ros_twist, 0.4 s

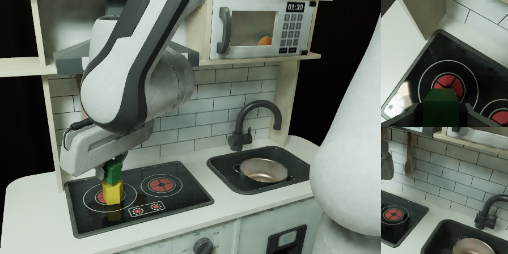R 360 247 76, 13 9 -99, 54 -84 -1, 26. Camera -196 347 397, 83 -40 -39, -42 -91 4

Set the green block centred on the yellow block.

twist: {linear: {x: 0.000, y: -0.002, z: 0.000}, angular: {x: 0.00, y: 0.00, z: 0.00}}
gripper: {position: 0.021}
